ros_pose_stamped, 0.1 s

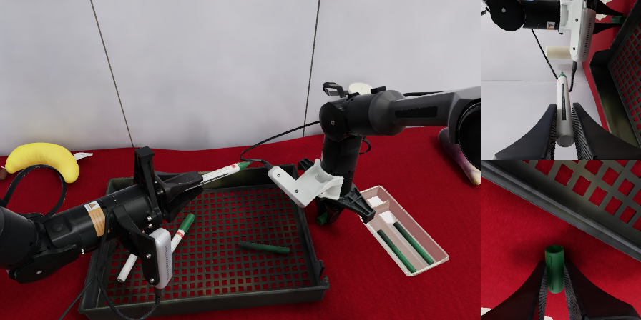R 407 -176 15, -2 -1 -100, 86 51 -2, 13. L 366 58 167, 54 -83 -16, -17 9 -98, 13. Camera -16 6 570, 73 -4 -69, -8 -100 -3
right_pose: {position: {x: 0.4069, y: -0.1761, z: 0.0148}, orientation: {x: -0.493, y: -0.870, z: 0.008, w: 0.007}}
right_gripper: {position: 0.0134}
left_pose: {position: {x: 0.3661, y: 0.0582, z: 0.1668}, orientation: {x: -0.252, y: 0.720, z: -0.628, w: 0.156}}
left_gripper: {position: 0.0128}

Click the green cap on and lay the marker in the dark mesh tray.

right_pose: {position: {x: 0.4058, y: -0.1763, z: 0.0380}, orientation: {x: -0.501, y: -0.866, z: 0.007, w: 0.010}}
right_gripper: {position: 0.0000}
left_pose: {position: {x: 0.3664, y: 0.0581, z: 0.1671}, orientation: {x: -0.252, y: 0.720, z: -0.628, w: 0.155}}
left_gripper: {position: 0.0000}
